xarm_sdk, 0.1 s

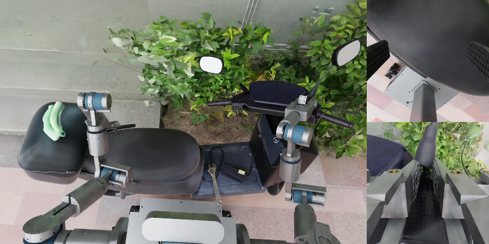R 643 -560 1103, 69 -62 -38, -44 -77 47, 14. L 460 369 915, 1 0 -100, 66 -75 0, 92. Camera 18 3 1984, 47 1 -89, 5 -100 2
right.set_servo_cartesian([642.6, -560.1, 1103.1, 128.7, -53.0, 15.3])
right.set_gripper_position(129)
left.set_servo_cartesian([459.6, 368.9, 914.6, 179.8, -0.4, 41.3])
left.set_gripper_position(841)

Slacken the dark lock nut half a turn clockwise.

right.set_servo_cartesian([643.5, -558.7, 1102.3, 121.4, -53.9, 13.7])
right.set_gripper_position(99)
left.set_servo_cartesian([459.4, 368.9, 914.6, 179.8, -0.4, 41.3])
